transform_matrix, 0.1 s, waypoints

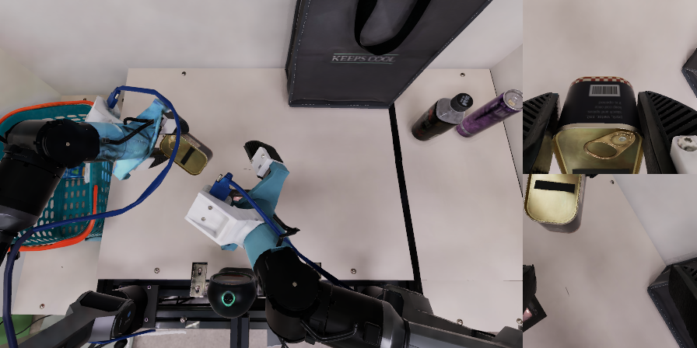R 249 24 385, 75 32 -58, 66 -51 56, 94. L 335 163 324, 38 -32 -86, 62 -60 50, 53. Camera 122 -20 838, 27 0 -96, 0 -100 0
right matrix: 0.118 0.655 0.746 0.249 0.796 -0.512 0.324 0.024 0.594 0.555 -0.582 0.385; gripper: 0.094
left matrix: 0.683 0.622 0.384 0.335 0.730 -0.601 -0.324 0.163 0.030 0.502 -0.864 0.324; gripper: 0.053

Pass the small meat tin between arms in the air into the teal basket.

right matrix: 0.077 0.656 0.751 0.240 0.782 -0.507 0.363 0.001 0.619 0.559 -0.551 0.407
left matrix: 0.716 0.591 0.372 0.335 0.692 -0.672 -0.264 0.192 0.094 0.446 -0.890 0.323; gripper: 0.012
